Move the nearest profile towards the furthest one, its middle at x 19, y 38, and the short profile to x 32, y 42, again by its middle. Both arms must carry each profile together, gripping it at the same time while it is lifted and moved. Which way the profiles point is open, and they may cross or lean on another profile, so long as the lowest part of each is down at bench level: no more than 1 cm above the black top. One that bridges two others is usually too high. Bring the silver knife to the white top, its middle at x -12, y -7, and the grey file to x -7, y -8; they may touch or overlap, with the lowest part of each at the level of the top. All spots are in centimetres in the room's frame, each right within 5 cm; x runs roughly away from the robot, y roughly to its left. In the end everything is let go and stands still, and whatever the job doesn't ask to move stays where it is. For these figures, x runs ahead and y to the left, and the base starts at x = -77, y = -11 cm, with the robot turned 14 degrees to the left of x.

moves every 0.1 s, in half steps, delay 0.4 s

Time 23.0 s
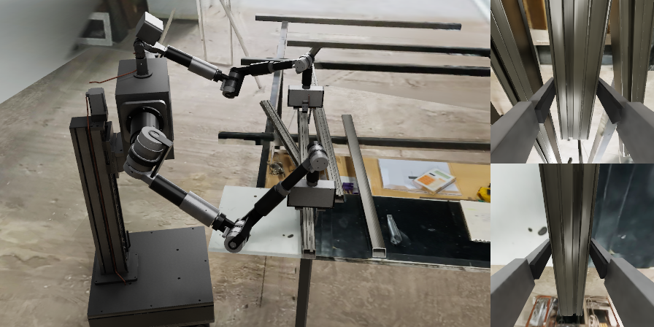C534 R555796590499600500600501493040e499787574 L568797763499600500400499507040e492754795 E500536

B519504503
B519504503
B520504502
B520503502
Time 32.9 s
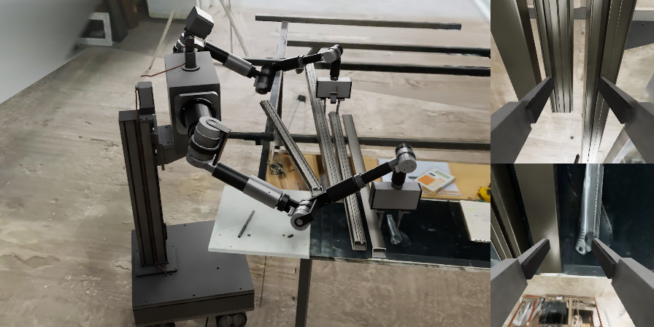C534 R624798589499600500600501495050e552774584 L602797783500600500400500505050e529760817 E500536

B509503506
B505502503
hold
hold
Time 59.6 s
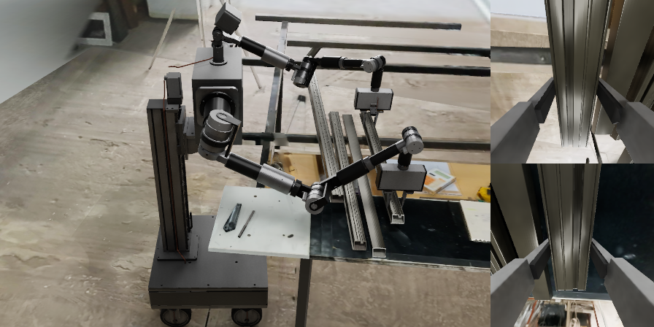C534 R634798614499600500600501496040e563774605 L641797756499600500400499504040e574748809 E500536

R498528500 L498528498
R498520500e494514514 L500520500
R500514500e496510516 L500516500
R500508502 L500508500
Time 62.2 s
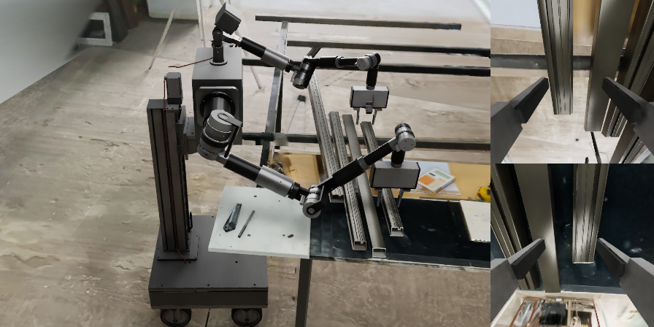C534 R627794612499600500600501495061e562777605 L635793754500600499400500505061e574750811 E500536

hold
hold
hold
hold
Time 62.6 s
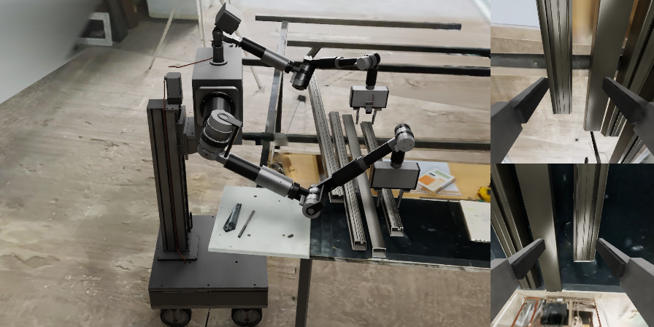C534 R627794611499600500600501494061e562777606 L635793754500600499400500505061e574751810 E500536

hold
hold
hold
hold
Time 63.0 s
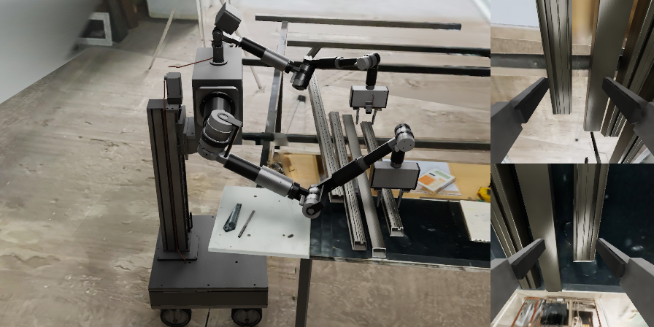C534 R627794611499600500600501494061e562777606 L635793754499600499400499505061e574751810 E500536

hold
hold
hold
hold
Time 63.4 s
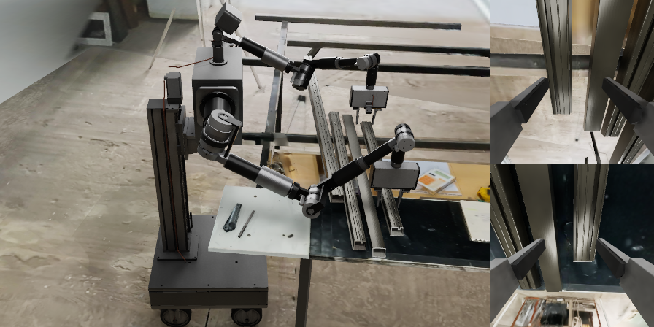C534 R627794611499600500600501494061e562777606 L635793754499600499400499505061e574751810 E500536

hold
hold
hold
hold
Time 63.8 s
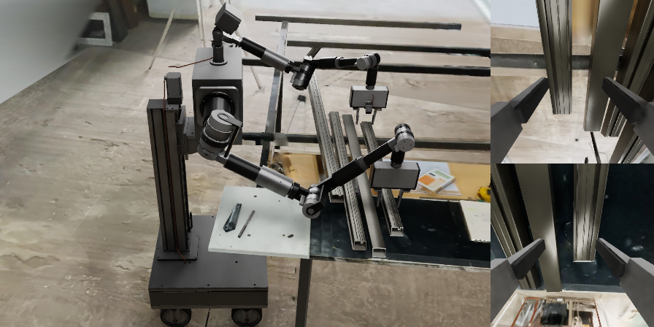C534 R627794611499600500600501495061e562777606 L635793754499600499400499505061e574751810 E500536

done
